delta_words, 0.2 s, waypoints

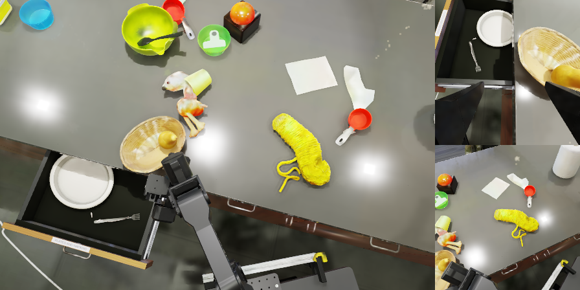R -165 893 134, -55 80 25, 24 -13 96, 86. Camera 1011, 0 96 27, 100 0 0

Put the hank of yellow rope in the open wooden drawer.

R right 67 up 5 away 26 tipaway 1 cw 9 tipright 2 close 1
